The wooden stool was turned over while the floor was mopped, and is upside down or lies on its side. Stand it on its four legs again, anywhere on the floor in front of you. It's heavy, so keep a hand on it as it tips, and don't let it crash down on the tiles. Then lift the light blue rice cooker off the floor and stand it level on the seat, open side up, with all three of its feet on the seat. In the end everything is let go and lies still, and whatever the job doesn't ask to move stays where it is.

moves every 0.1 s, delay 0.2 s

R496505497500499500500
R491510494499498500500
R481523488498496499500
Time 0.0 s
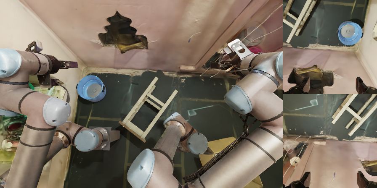C575 R592645323502588548400501502088 L406648326501589545400501501088

R471534482497494499500
R458550473495490498500
R447563466494488497500
R438574460493486497495
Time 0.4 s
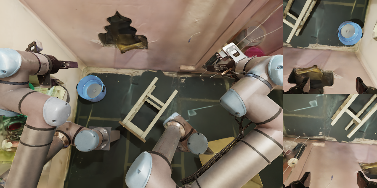C575 R588649321501588547400502500088 L406648326501589545400501501088

R432581456492484497495
R429585453492484497493
R428587452491483496490
R427588451491483496500
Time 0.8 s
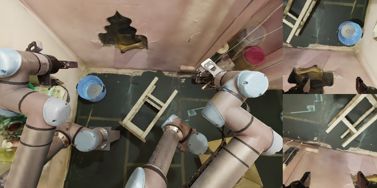C575 R574666312499591542401504488085 L406648326501589545400501501088

R427589451491483496500
R427589451491483496500
R427589450492483496500
R427589450492484496500
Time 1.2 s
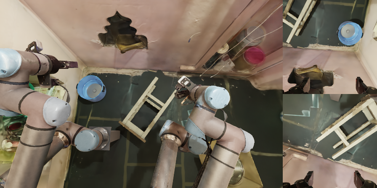C575 R556687301496594534404505474078 L406648326501589545400501501088

R426589450492484496500
R426589449491484497495
R426589449491483497495
R426589448491483497494
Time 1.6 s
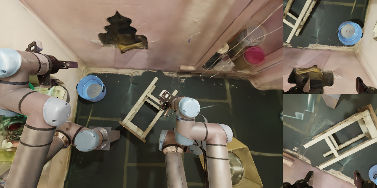C575 R538708290494596527408506461078 L406648326501589545400501501088

R427589448491483496490
R427589447492483496500
R427590447492483496500
R427590447492483496495
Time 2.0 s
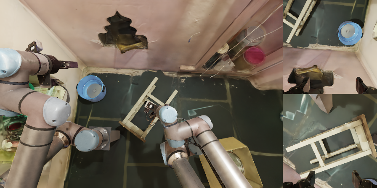C575 R520729278493598518415504448072 L406648326501589545400501501088

R428590447492483496500
R428591447491483496500
R427590448491483496500
R428591449491484497495
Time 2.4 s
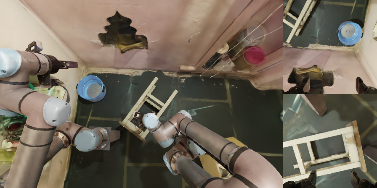C575 R502750267495599511423503436067 L406648326501589545400501501088

R428592449492484497500
R437597455493486497500
R445601460494488498490
R461603470495491498500
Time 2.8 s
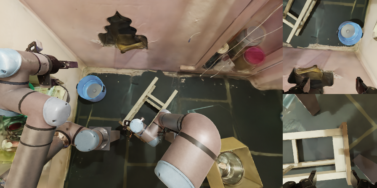C575 R484772255497600503433500426065 L406648326501589545400501501088

R473603478497494499500
R485594486498496499495
R492584491
R496566495
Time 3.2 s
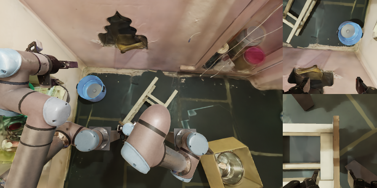C575 R473796248498600498439498421057 L406648326501589545400501501088

R498551496
R499534498
R500521498
R500511499
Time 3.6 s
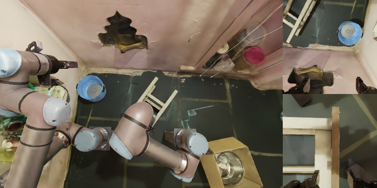C575 R472813246499600498441498420057 L406648326501589545400501501088

R500506499
R500503499
hold
hold
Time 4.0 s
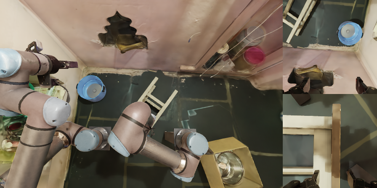C575 R472816246499600498441498420057 L406648326501589545400501501088

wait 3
R500505499
R501511498
R502523496500501500500
R503534495
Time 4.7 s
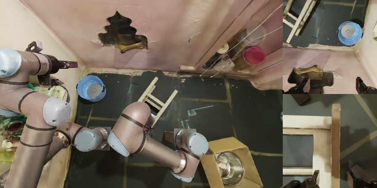C575 R472817246499600498441497420057 L406648326501589545400501501088

R502542495500501500484
R502547496500501500484
R501542497500501500480
R501536498500501500480
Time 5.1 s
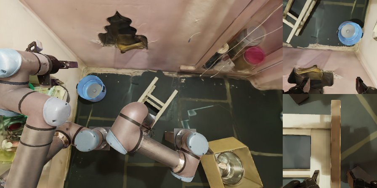C575 R472824244499600498440497420057 L406648326501589545400501501088

R500525499500500500460
R500515499500500500460
R500508500500500500463
R500504500500500500464
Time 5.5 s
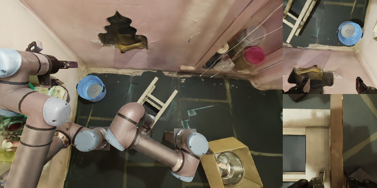C575 R472833244499600498440497420037 L406648326501589545400501501088

R502501501500500499477
R502498498500500499477
R502498498500500499477
R502498498
R502499498
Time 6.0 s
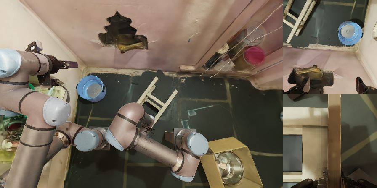C575 R472834243498600497440497420023 L406648326501589545400501501088

R501499498
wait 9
R500498500 L499508504500498499500
R500497501 L499517508499496499500
R500496501 L497530515499493497500
R500495502 L495541521498490496500
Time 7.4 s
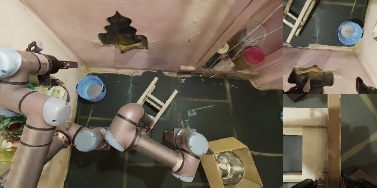C575 R472834243499600497440497420023 L406649326501589545400501500088

R500494502 L493552527498487495500
R500492503 L491560530498484493500
R497489507499501502490 L490569533499482491500
R494486510 L488574535500480490500
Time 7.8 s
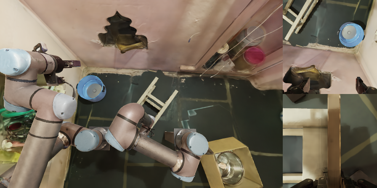C575 R472833243499600497440497420023 L405657331501590544400504493088

R487483517498503503490 L487579535501479488495
R481480522498505503490 L486583535502477487495
R470481531498507503490 L484585534503477485494
R460482538498509502490 L483586532504476484490
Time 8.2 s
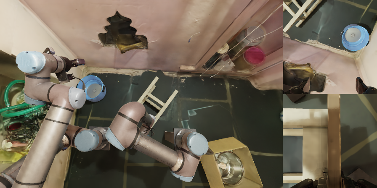C575 R472831244498600496439496421023 L402674340501590544403512477088

R447485548499512502490 L482586529505476483500
R438488555499514502490 L482585526505476482500
R431490565500517502490 L481584521506476482500
R427492573500518502490 L481582517507477481500
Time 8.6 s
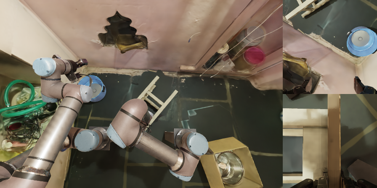C575 R464828252497600494434493426023 L399695348503588547412525459081

R428493580501519501490 L481579512507478481500
R429493586501520501490 L481577509508478481500
R434493591501520501490 L482574504508479481500
R500500500500500500490 L500500500500500500500
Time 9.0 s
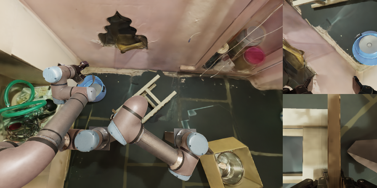C575 R448827268495600494424492436023 L394714353507584553427540445077

R500500500500500500490 L500500500500500500500
R510498485 L503486499498504504500
R511498482 L503485500499504504500
R509497484 L502490500499503502500
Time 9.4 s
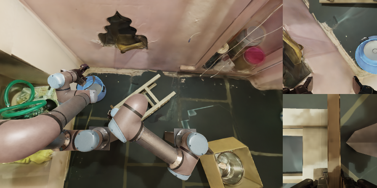C575 R443827273495600494421493440023 L392724354509582557436548440077

R508496484 L501495500
R507496484 L501497500
R507496484
R507495482
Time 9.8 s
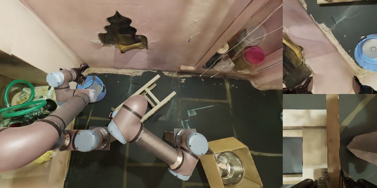C575 R446828269496600494422493438023 L392722354508583556433546442077

R510495478
R510495478
R511494476
R510495477
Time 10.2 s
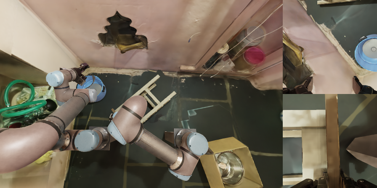C575 R448828266496600494422493438023 L393721354509583556433546442077

R508494480
R508494480
R506494485
R503494490
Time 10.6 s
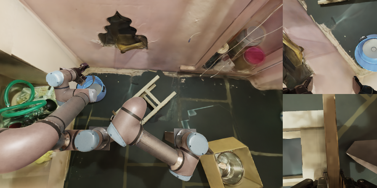C575 R450828262496600494422493438024 L393721354509583556433546442077

R501494493
R498495498
R497495500
R497496501
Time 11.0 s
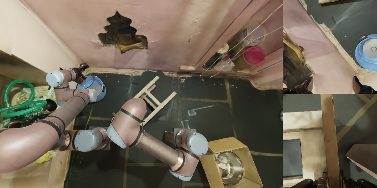C575 R452828259496600494422493438024 L393721354509583556433546442077

R496496501
R496496501
R496496502
R496496502
R496496502
R496496502
R496496502
R494496505 L500503499500499500492
R491496507501501501490 L499506498500498499492
R487496511501502502490 L498511497499497498492
R484496515501503502490 L497514496499496497490
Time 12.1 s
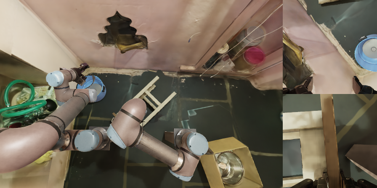C575 R452828258496600494422493438024 L393722354508583556433546442078

R479495521502504502490 L496518494499495496500
R476496525502505502490 L495521493499495496500
R472496531502505502490 L495524492499494495500
R470496536502506502490 L494526491498493494500
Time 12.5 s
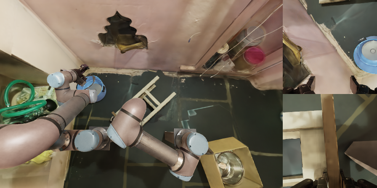C575 R449828261495600495421493440024 L392725353508583555436547439069

R468496541502507502490 L494527490498492493500
R500500500500500500490 L500500500500500500500
R500500500 L500500500500500500500
R508499489 L501495502
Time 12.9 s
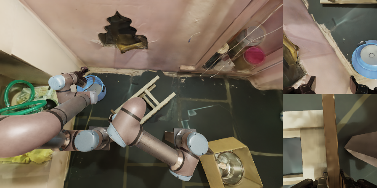C575 R445828265494600496419493442024 L391731351509583554441549435068

R507500488 L501496502
R507499488 L501497502
R507499488 L501498501
R508499486 L501498501
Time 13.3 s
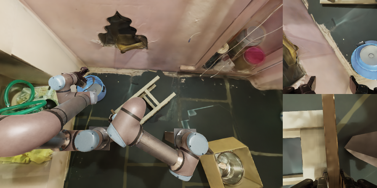C575 R446828264494600496419493442024 L390731351509584554441548435068

R509499485 L501498501
R510499484 L501498501
R510499483
R510499483
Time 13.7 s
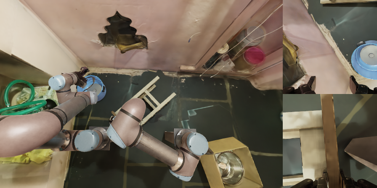C575 R448828261494600496419493441024 L391730351509583554441548436068

R507498487
R508498485
R509498484
R506498488
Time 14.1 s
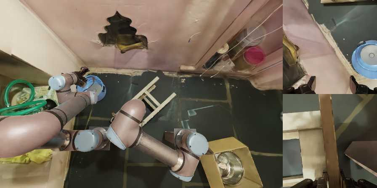C575 R450828258494600496419493441025 L391730351509583555440548436068

R503498492
R501498496
R500498498
R499498500
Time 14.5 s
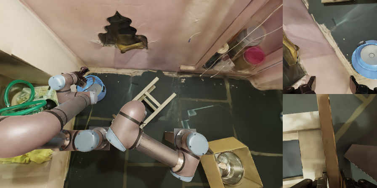C575 R452828254495600496419493441025 L391730351509583555440548436068

R499498500
R499498500
R499498501
R498500500500499500490
R497502500501497500490
R496505499501495499490
R495508498502492498490
R495510498502490498490
R495512497502489498490
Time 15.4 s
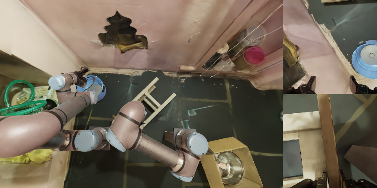C575 R452829253495600496420493440025 L391730351509583555440548436068

R495511498502490498490
R496510498502491498490
R497507498501494498517
R500500500500500500517
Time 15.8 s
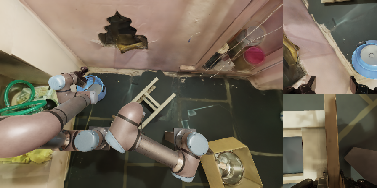C575 R451832253497600497425496433024 L391730351509583555440548436068

R500500500500500500517
R500500500500500500517
R500500500500500500511
hold
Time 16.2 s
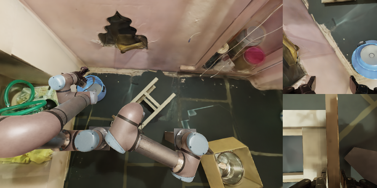C575 R450832253497600497426496433029 L391730351509583555440548436068

hold
R498500502498499502500
R497500503496498503500
R490500510495497505500
R484500517494496506500
R476500525495497505500
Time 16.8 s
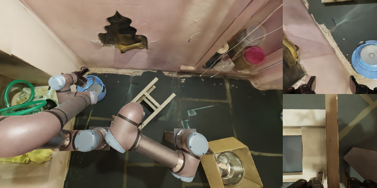C575 R450832253496600496427494432040 L391730351509583555441548436068

R470501531497498503500
R471504531500499499500
R473508529504499496500
R479510524506500494495
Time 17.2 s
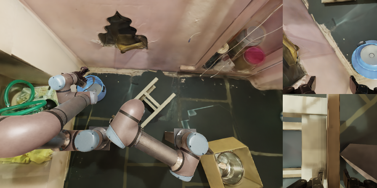C575 R445832258492599492429488431040 L391730351509583555441548436068

R485511519507500493495
R490508512505500494460
R495506507504500496460
R497503504502500498465
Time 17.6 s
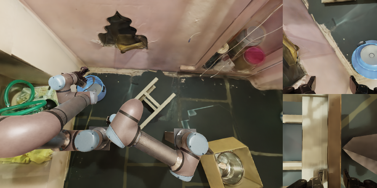C575 R439834264496600496429494430038 L391730351509583555441548436068

R499502502501500499466
R500501501500500499478
R503498500500500499477
R503498500500500499477
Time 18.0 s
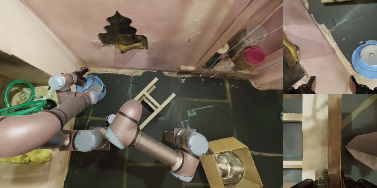C575 R438835265498600498429497430023 L391730351509583555441548436068

R502498500
R502498500
R502498500
R502499500
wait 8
R500498501 L499502500
R500497501 L499504500
R500496501 L498506500500498499500
R500495501 L498508500
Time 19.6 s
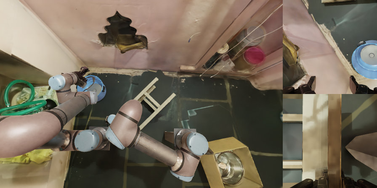C575 R438835265499600498429497430023 L391730351509583555441548436068

R501493501500500501490 L498509500500497499500
R501492501 L498511500500496498500
R502489502 L497512500500496498500
R503486503501500503490 L497513500500495498500
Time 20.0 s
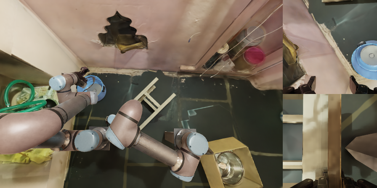C575 R439834265499600497429498430023 L390731351509583555442549435068

R503480508501501504490 L496514501501495497500
R503476512501502505490 L496515501501495497500
R499475522501504505490 L496516501501494497500
R496475531501505505490 L496517501501494497500
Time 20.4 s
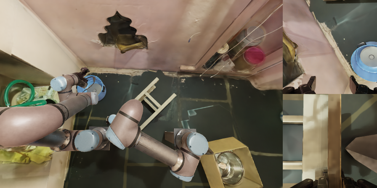C575 R440832265498600497428497430023 L390734351508583555445550433068

R489478542501508504490 L496517501501494497500
R484482551501509504490 L496518501501494497500
R480487558501511503490 L496518502501493496500
R477490564501512502490 L496519502502493496500
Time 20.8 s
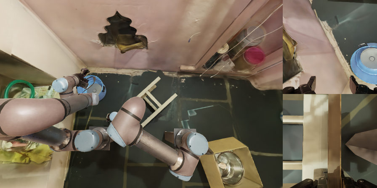C575 R440827271495600498426494433023 L389738352508582557450552431068

R477492567501512502490 L495519502502493496500
R477494568500512501490 L495520502502493496500
R479496569500512501490 L495520502502493496500
R480497569500513501490 L495521502502493495500
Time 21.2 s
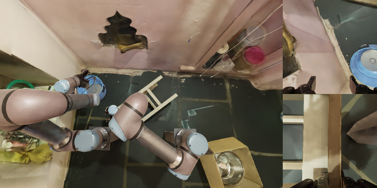C575 R436825285493600499420494440023 L388742352507581558455555429068

R482497570500513501490 L496521503502493495500
R484497570501513501490 L496522504502492495500
R486497571501513501490 L496523505503492495500
R488496571501513501490 L496523506503492495500
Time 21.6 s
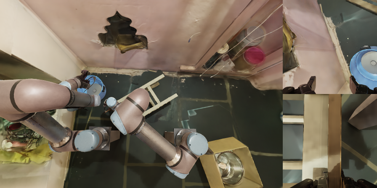C575 R432825301493600499414493449023 L387747353507580560462557428068

R490496572501513500490 L496524507503492495500
R492496572501513500490 L496525508504492494500
R494496572501512500490 L496527508504492494500
R495496573501512500490 L497528509504492494500
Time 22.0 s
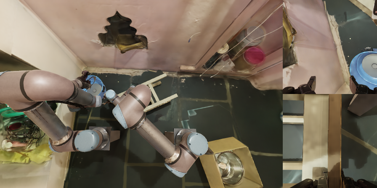C575 R429825317492600500409493458023 L386753354506578562469561427068

R497496573501512501490 L497528508504493493500
R499496573501513501490 L497529508505492493500
R501496573500513501490 L497529508505492493500
R503496573500513501490 L498529508506492493500
